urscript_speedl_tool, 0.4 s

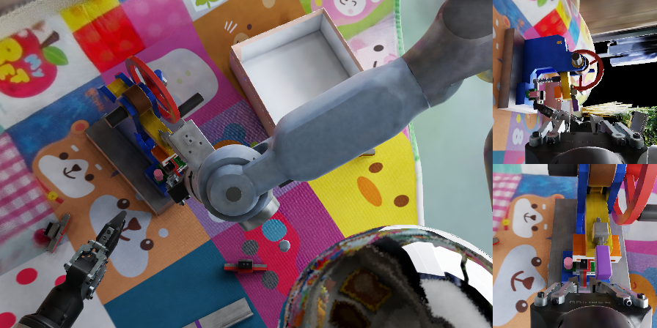R -112 1042 415, -33 87 37, 74 -1 67, 17. L -180 917 296, 44 18 88, 20 -98 9, 31. Camera 1113, 0 92 39, 100 0 0

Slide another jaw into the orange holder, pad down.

speedl(in_tool([0.001, 0.000, -0.059, 0.00, -0.01, 0.00]), a=5) # right
rq_move(215) # right
speedl(in_tool([0.044, -0.073, -0.030, 0.29, -0.29, 0.55]), a=5) # left
rq_move(178) # left
